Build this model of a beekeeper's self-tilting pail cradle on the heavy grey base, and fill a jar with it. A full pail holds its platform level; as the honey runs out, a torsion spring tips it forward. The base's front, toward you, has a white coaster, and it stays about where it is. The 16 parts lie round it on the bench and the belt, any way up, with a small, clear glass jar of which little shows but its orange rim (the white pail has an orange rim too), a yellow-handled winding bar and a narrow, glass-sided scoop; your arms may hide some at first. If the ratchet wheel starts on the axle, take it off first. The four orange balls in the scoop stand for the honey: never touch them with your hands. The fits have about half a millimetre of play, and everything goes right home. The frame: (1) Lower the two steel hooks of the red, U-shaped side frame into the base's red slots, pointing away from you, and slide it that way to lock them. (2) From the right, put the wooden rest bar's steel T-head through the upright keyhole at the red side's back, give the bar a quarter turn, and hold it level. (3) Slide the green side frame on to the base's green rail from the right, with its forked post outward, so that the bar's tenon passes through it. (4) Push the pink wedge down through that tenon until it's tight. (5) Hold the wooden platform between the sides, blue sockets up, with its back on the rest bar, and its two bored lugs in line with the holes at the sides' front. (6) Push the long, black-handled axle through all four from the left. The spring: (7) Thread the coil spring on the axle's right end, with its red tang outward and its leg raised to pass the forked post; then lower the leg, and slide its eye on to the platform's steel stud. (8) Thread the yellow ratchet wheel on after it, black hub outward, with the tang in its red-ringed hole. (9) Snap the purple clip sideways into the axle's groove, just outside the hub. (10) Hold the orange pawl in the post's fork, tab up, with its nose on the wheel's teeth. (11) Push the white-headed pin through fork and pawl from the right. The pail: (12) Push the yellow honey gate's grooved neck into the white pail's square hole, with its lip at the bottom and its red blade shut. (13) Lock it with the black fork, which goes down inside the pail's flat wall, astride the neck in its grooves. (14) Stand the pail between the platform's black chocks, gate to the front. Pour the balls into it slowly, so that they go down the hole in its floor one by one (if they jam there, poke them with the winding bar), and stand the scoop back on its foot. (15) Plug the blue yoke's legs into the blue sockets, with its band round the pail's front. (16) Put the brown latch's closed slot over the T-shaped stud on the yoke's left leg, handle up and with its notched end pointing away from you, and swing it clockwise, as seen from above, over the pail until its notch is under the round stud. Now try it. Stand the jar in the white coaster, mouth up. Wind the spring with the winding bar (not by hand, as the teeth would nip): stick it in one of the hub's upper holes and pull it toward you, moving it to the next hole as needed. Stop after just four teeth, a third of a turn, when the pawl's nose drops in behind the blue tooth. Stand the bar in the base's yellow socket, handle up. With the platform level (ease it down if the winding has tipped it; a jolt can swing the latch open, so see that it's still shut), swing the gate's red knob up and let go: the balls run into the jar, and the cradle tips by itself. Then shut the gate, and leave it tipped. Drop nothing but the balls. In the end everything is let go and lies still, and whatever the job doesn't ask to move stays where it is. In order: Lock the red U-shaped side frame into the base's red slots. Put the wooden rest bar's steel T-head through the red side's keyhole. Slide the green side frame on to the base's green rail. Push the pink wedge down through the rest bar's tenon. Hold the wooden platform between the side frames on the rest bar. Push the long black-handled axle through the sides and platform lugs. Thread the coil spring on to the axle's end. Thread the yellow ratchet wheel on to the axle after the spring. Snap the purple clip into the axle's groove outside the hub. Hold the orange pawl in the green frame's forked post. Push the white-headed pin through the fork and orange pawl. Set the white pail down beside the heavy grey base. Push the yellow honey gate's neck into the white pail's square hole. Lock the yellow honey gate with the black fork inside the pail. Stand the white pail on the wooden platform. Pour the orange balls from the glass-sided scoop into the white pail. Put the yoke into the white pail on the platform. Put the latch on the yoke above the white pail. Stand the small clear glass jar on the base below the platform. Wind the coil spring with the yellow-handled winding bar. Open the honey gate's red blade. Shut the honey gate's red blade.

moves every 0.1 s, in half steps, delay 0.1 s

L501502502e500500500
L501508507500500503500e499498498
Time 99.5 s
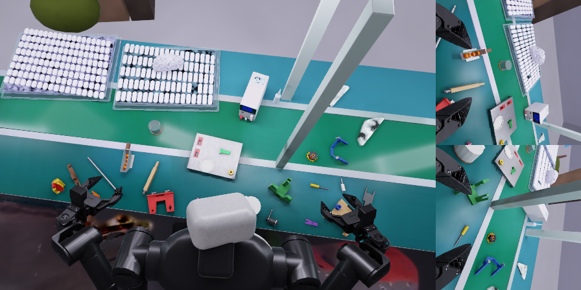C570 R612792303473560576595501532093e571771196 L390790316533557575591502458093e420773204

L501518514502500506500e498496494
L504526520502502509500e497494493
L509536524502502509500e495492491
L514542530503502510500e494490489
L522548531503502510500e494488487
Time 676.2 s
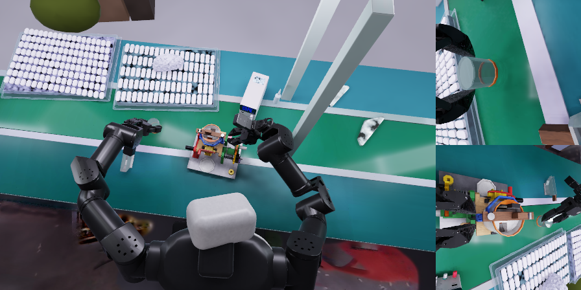C570 R509806370442579517525497597019e582762285 L414836399520585548408499539063e394737297

L501478504
L501490504
hold
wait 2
L504500486498498491490e490502490
L514500450496494470490e459508456
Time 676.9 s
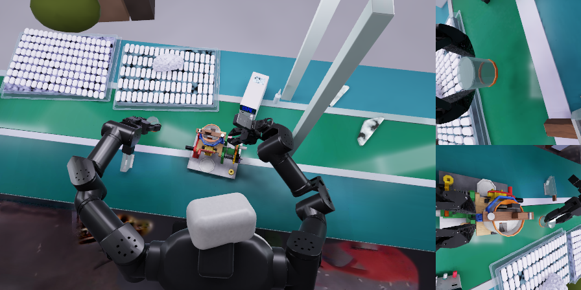C570 R509806370442579517525497597019e582762285 L415833399521585549408501539063e391735294

L511484419497488451490e426510415
L494458407501484448490e414498390
L485432424506484457490e423480395
L487440452506490472490e451478429
L495470481504498489490e480488469
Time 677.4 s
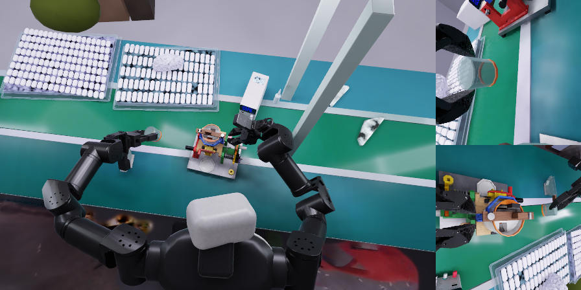C570 R509806370442579517525497597019e582762285 L416824382545572553411535529063e377735277

L501492494
hold
hold
hold
L516498495498502494490e501502502
L561492477493504475490e503510500
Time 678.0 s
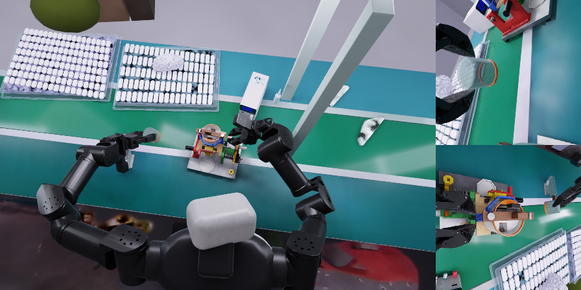C570 R509806370442579517525497597019e582762285 L417821380549569553413538530063e375734273

L617478454487508452490e505520496
L658456434484514433490e509530492
L673422427483514416490e510538487
L660388427483510406490e509542482
L631360433485506402490e510542477
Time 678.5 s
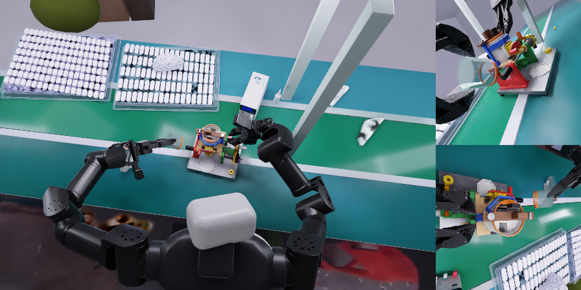C570 R509806370442579517525497597019e582762285 L453804365587530540457586528063e376740271

L587346445487502405490e510540474
L543348460490500411490e509536472
L505368475493496421490e508530475
L489400486495494440490e506524479
L488444492497496464490e503514485
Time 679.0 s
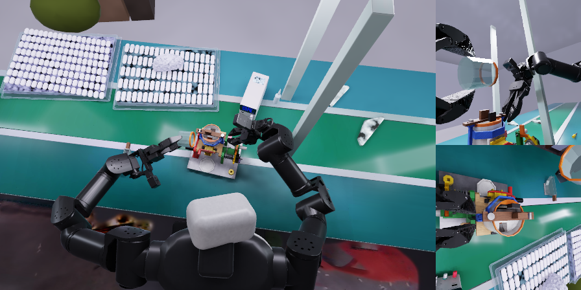C570 R509806370442579517525497597019e582762285 L463770356586470541523595521063e378747266

L496478495499498486490e502506493
L500496497
hold
hold
hold
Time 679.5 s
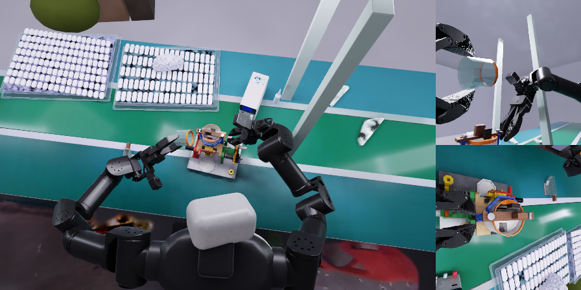C570 R509806370442579517525497597019e583762284 L462766355582462542533592520063e378749264

R501500494500498497500e502500499
R503498485507498492500e508504491
R502492470513498487500e514510479
R498486456519496485500e519514469
R492478445521496485500e521516465
R491470441521496488500e522514464
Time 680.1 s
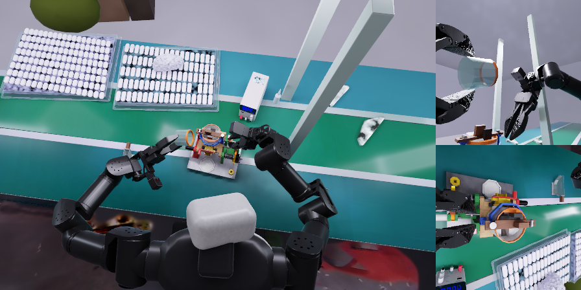C570 R510804364449582525523485596019e585764281 L462766355582461542533592520063e378749264

R488466440521496494500e521512465
R491468451517498496500e517510471
R494480464510498497500e511506481
R493492482e504502492
R498500494
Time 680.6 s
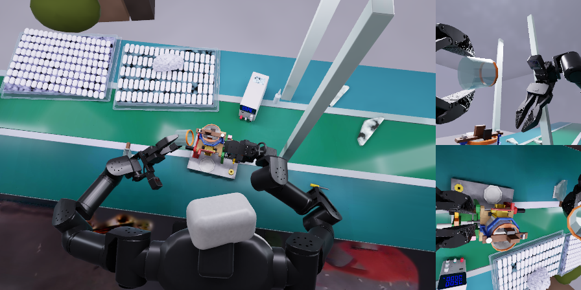C570 R508797353453581536521470593019e589766275 L462766355582461542533592521063e378749264

hold
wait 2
R451452506514484504500e484500515
R347344505548450508500e446492554
R275256479573426508500e413478586
R352336473548452505500e441482561
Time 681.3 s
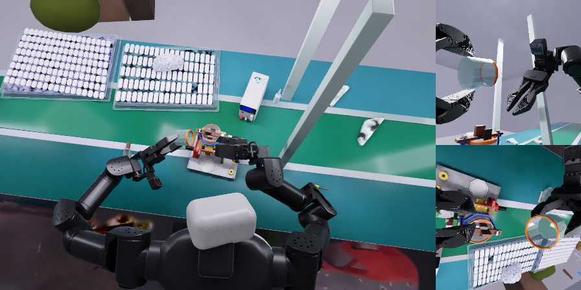C570 R490778353443571541501451587019e584766279 L462766355582461542533592521063e378749264

R415400471531472503500e463484537
R460454486516486500500e483492517
R477472490508492501500
hold
hold
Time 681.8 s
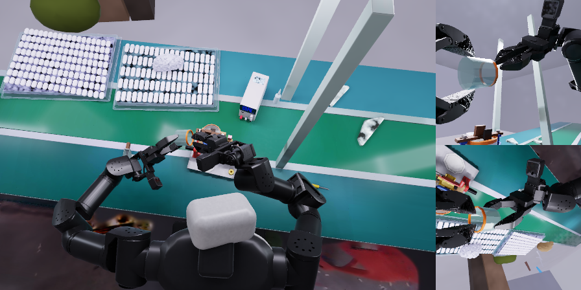C570 R473758349434562542486434574019e575763288 L462766355582461542533592521063e378749264

hold
R498500501500500500540
R498500501500500500540
R498500501500500500540
R498498501500500500530
R497498500500500500519
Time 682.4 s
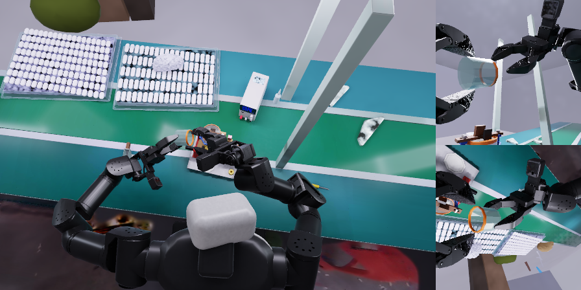C570 R473758349434562542486434574066e575763288 L462766355582461542533592521063e378749264

R499500498500500500510
hold
hold
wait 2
R494506505
R488512510
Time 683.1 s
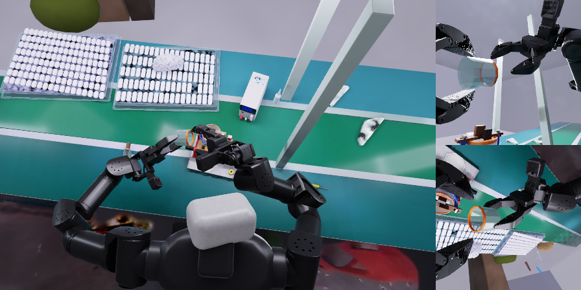C570 R472758349434562543486434574076e575763288 L462766355582461542533592521063e378749264

R485516510497502500500
R487516506
R488512507
R489510509
R489510509499502498500e498492510
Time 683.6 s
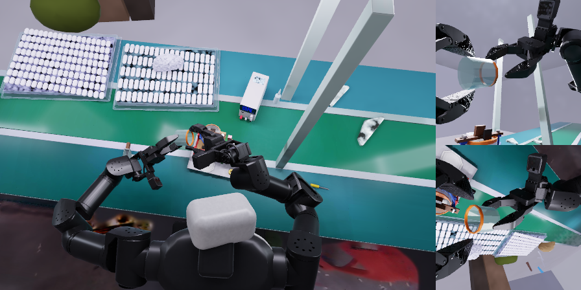C570 R470761351434562543487435575076e573763288 L462766355582461542533592521063e378749264

R489510506e500490510
R489506506
R492508506
R494506505
R493506503
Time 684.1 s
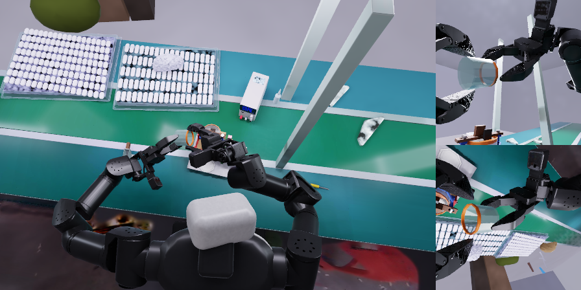C570 R468764353435563543487435575076e572762290 L462766355582461542533592521063e378749264

R493506503
R493506503
R493506503e505492506
R491506502e506490508
R497506505
